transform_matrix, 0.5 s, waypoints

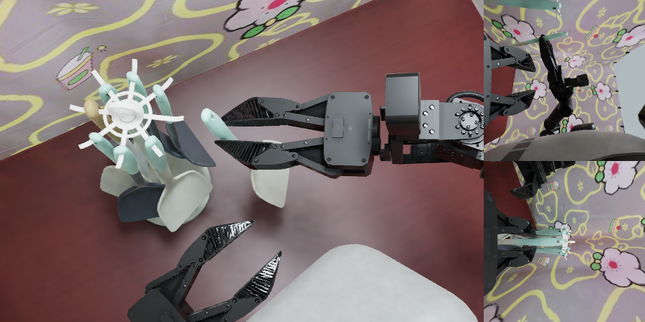R 341 -42 360, 48 84 -26, 87 -49 0, 19. L 215 -26 345, 27 -94 18, -96 -28 -1, 40. Camera 175 15 1017, 19 -9 -98, -42 -91 0
right matrix: 0.125 0.870 0.477 0.341 0.227 -0.493 0.840 -0.042 0.966 0.003 -0.259 0.360; gripper: 0.019
left matrix: -0.056 -0.960 0.273 0.215 0.176 -0.279 -0.944 -0.026 0.983 -0.005 0.185 0.345; gripper: 0.040

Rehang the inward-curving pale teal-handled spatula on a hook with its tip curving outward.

right matrix: 0.123 0.868 0.480 0.341 0.227 -0.496 0.838 -0.041 0.966 0.006 -0.258 0.360; gripper: 0.000
left matrix: 0.067 -0.754 0.653 0.248 0.016 -0.653 -0.757 0.062 0.998 0.061 -0.032 0.275; gripper: 0.042
